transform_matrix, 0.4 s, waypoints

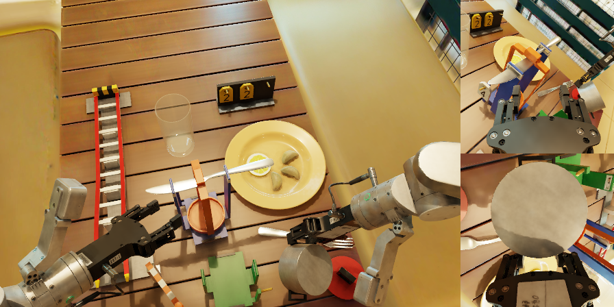R 306 -92 117, 7 54 -84, 9 84 54, 39. L 351 144 221, 53 -80 -29, -69 -60 41, 51. Camera 113 78 809, 49 -9 -87, -18 -98 0
right matrix: -0.994 0.087 0.067 0.306 0.110 0.837 0.536 -0.092 -0.010 0.541 -0.841 0.117; gripper: 0.039
left matrix: 0.500 -0.686 0.528 0.351 0.014 -0.603 -0.797 0.144 0.866 0.406 -0.292 0.221; gripper: 0.051

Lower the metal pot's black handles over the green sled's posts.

right matrix: -0.966 -0.189 0.175 0.313 0.020 0.624 0.781 -0.094 -0.257 0.758 -0.599 0.170; gripper: 0.026
left matrix: 0.643 -0.745 0.178 0.288 0.009 -0.225 -0.974 0.040 0.765 0.628 -0.138 0.204
